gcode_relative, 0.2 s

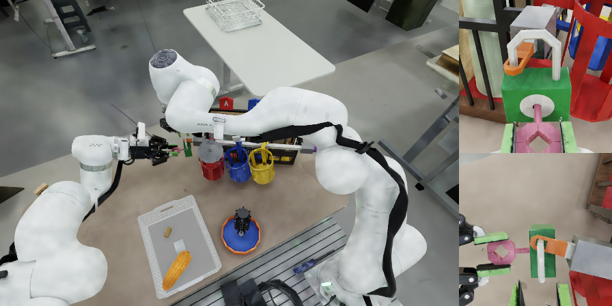R 638 -76 249, 17 -6 -98, -27 -96 1, 22. L 660 -33 142, -24 -92 -31, -97 25 0, 32. Camera 21 49 943, 53 -27 -80, -45 -89 0

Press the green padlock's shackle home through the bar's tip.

T1 G91 G1 X-0.1 Y-0.1 Z-3.1
T2 G91 G1 X0.0 Y0.0 Z0.0 A0.0 B0.0 C0.0 S0.1
